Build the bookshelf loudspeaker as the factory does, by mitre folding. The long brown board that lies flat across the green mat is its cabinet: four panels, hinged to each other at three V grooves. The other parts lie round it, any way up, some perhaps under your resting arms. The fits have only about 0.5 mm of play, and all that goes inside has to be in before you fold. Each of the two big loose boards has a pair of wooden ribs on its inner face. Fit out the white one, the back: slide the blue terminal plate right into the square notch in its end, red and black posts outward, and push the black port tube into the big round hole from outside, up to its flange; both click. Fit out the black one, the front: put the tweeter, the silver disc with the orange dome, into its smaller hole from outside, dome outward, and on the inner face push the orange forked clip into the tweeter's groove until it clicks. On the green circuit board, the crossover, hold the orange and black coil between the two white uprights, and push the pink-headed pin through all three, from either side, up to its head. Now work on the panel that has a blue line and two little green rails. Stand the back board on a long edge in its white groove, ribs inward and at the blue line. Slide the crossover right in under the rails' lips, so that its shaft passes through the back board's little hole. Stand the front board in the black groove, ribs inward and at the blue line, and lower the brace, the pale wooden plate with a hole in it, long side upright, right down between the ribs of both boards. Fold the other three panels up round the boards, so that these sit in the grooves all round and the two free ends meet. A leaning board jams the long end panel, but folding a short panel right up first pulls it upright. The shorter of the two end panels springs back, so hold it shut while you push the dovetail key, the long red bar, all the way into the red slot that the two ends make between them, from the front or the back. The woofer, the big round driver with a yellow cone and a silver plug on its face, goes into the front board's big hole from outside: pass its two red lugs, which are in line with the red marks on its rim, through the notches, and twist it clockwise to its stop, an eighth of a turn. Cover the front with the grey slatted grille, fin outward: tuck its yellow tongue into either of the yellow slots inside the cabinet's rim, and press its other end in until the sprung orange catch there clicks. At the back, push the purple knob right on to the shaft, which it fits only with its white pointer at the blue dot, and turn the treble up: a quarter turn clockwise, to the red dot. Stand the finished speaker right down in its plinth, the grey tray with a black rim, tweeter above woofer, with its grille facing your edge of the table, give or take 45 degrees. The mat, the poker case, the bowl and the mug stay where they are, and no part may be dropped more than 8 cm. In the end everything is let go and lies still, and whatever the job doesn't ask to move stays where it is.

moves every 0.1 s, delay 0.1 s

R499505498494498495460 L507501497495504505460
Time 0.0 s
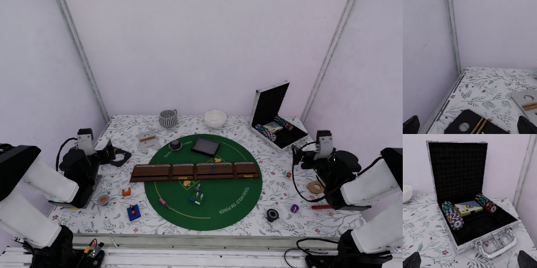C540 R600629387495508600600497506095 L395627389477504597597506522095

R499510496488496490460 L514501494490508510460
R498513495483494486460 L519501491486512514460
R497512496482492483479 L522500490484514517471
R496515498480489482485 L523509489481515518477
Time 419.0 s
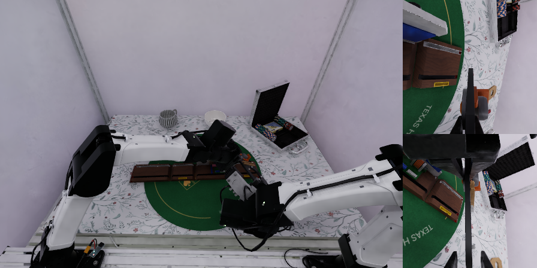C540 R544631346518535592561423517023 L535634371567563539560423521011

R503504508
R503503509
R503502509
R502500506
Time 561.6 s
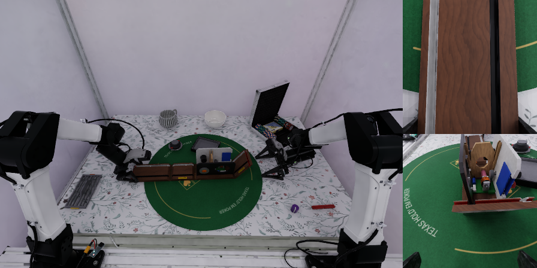C540 R554650377407538498499502600095 L433663377549587502505499400086

R482508508500499515500
R485506506499499513500
R487504505499498512500
R486507502498498511500
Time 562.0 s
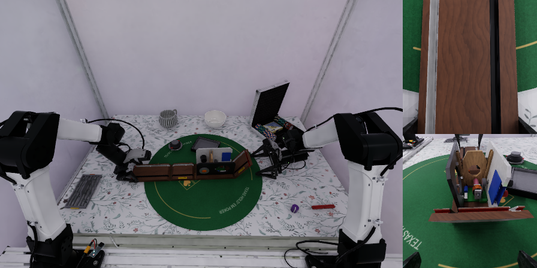C540 R551651381405530500499499600095 L433663377549587502505499400086

R486509501498497510500
R486507502499498509500
R487506502499497509500
R489507500498498509500
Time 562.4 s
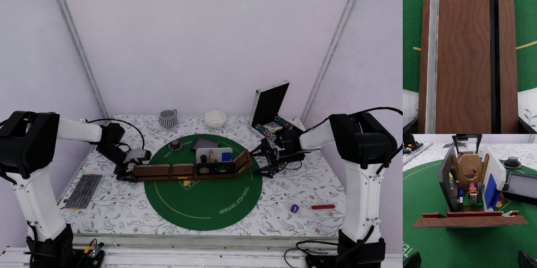C540 R548652383404527500500498600095 L433663377549587502505499400086

R491508497497497508500
R492507495497497507500
R493507492497497506500
R493506492497497505500
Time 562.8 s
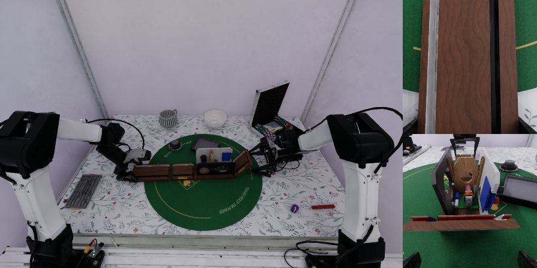C540 R548652384403525500500498600095 L433663377549587502505499400086

R494507492497497505500
R495507492496497504500
R497506493497498503500
R499502495
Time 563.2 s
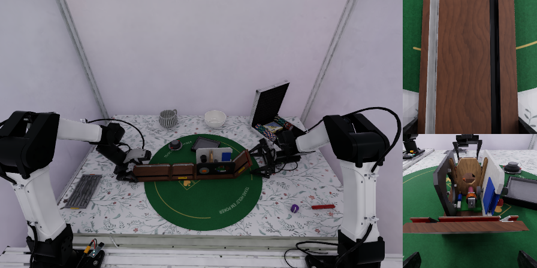C540 R546654383402521498498501600095 L433663377549587502505499400086

R500499497
hold
hold
hold
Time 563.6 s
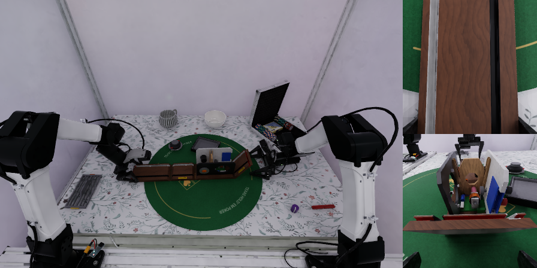C540 R546654382402520497497501600095 L433663377549587502505499400086

hold
R495500501
R492500501501500498500
R491500502
R491499504
R492500505
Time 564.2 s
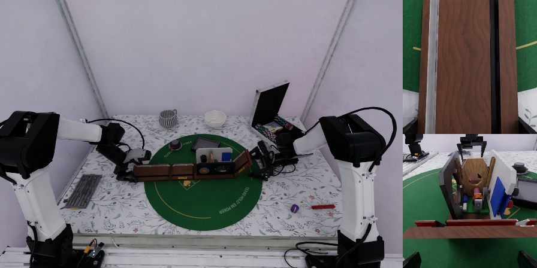C540 R544655381402520495496501600095 L433663377549587502505499400086

R493500505501502498500
R492500505501502497500
R491500507502502497500
R494499508502502497500
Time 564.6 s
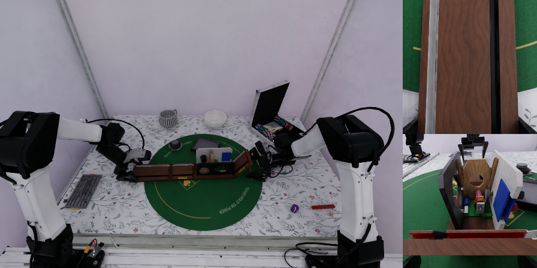C540 R541655380402519494495502600095 L433663377549587502505499400086

R497500508502503497500
R498500507502502497500
R498500506502502497500
R498499506502502497500
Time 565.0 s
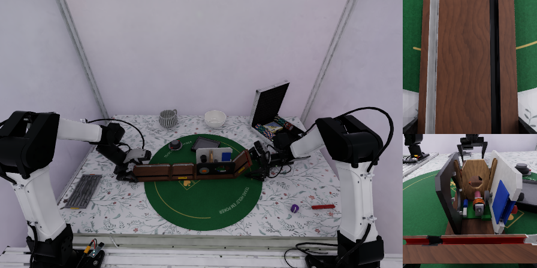C540 R540655381402519495495502600095 L433663377549587502505499400086

R498499506502502497500
R499499506502502497500
R500499504502501498500
R501498504
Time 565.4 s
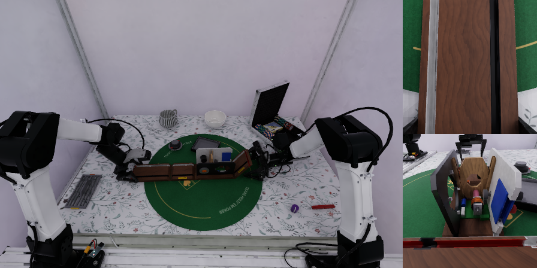C540 R540656381402521496496502600095 L433663377549587502505499400086

R501496503
R501496503
R501496502
R501497502
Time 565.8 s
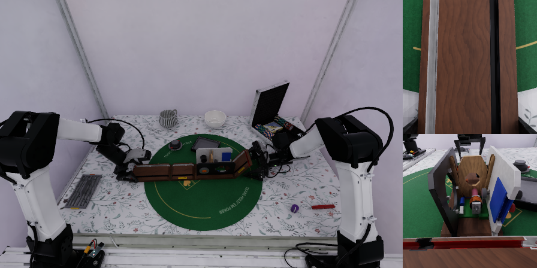C540 R540656382402522496497501600095 L433663377549587502505499400086

R501498502
R501498502
R501498502
hold
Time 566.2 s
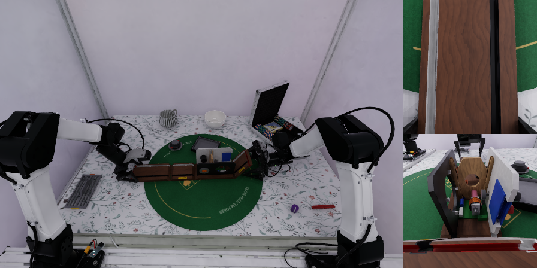C540 R540655382403522496497501600095 L433663377549587502505499400086

hold
hold
R498500500
R494501500
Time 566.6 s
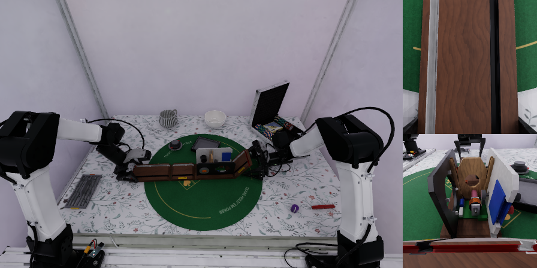C540 R540655382403522496496501600095 L433663377549587502505499400086

R492501500
R492501500
R489503498
R488505496
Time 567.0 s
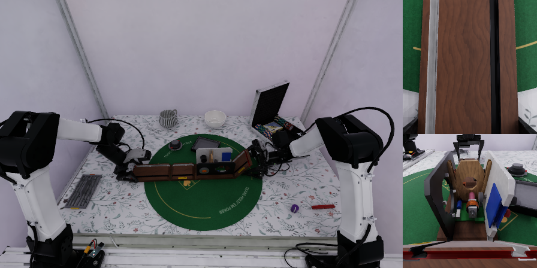C540 R539654383402521497497499600095 L433663377549587502505499400086

R490506496
R493507495
R496508495
R497509495
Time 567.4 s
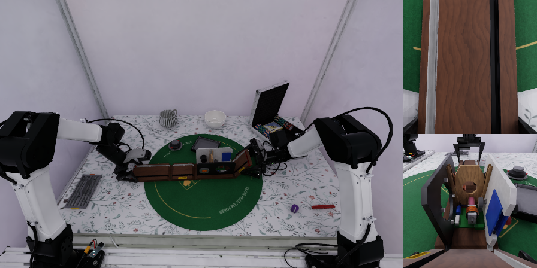C540 R537654383402521496496499600095 L433663377549587502505499400086

R497509495
R497508495
R497508495
R498507496
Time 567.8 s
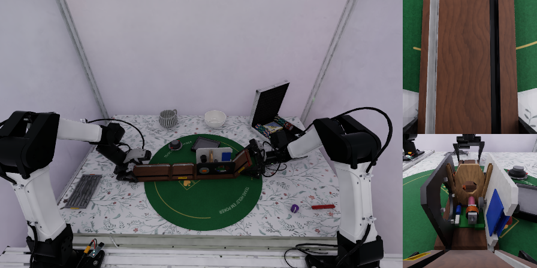C540 R536654383402521497496499600095 L433663377549587502505499400086

R500505497
R501504499
R501504498
R501504499
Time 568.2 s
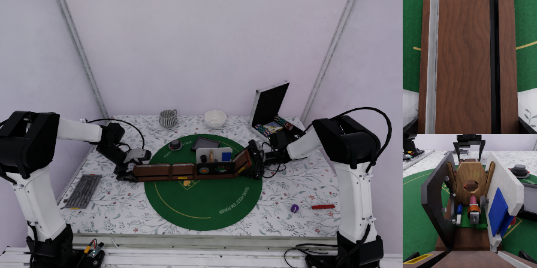C540 R536655382402522497497499600095 L433663377549587502505499400086

R501504499
R501503499
R501503499
R501503499
R501503499
R501502499
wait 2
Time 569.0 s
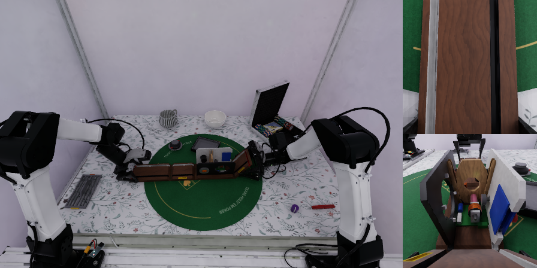C540 R536656382402522497497500600095 L433663377549587502505499400086

hold
R500499500500500500483
R500499500501500500483
R500499500501500500488
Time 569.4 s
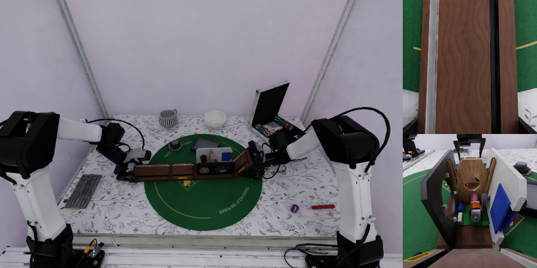C540 R536656382402522497497501600086 L433663377549587502505499400086

R500499500501500501492
R500499500501500501492
R500499500501500501492
hold
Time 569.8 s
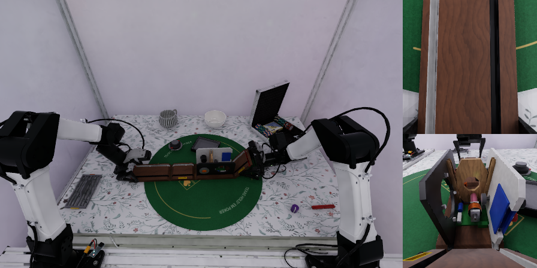C540 R536656382402522497497501600086 L433663377549587502505499400086

hold
hold
hold
hold
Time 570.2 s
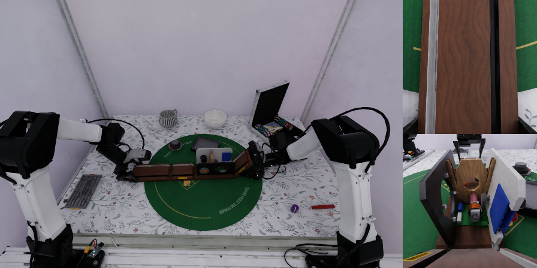C540 R536656382402521497497501600086 L433663377549587502505499400086

L500493500500500499500
L500485500500500498500
L502473501500499496500
L505462501500499495500
L511446501501500492500
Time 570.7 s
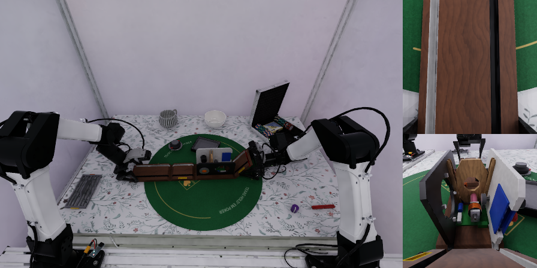C540 R536656382402521497497502600086 L433663377549587501505499400086

L516432500501500490500
L524421500502499488500
L522432499503499488500
L527431499503499486500
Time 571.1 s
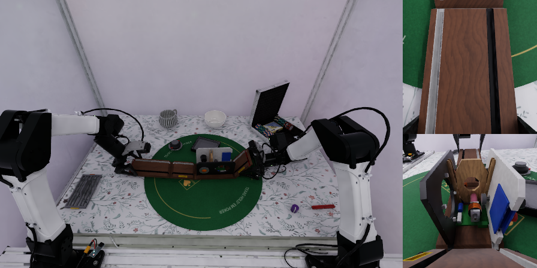C540 R536656382402521497497502600086 L435650378549587500505498400086

L534431499502499484500
L542423500502499482500
L538432499503499482500
L545432498503499480500
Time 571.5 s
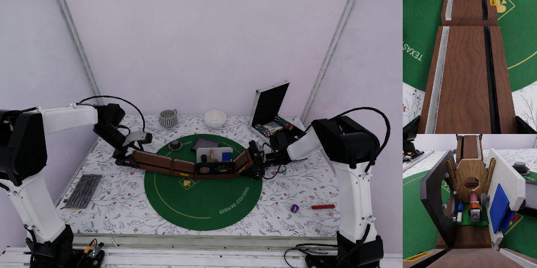C540 R536656382402521497498501600086 L440639379551586501505498400086

R498500500 L551432497502499478500
L546440498501499479500
R498499500 L556437498501499475500
R497499500 L562437498501499472500
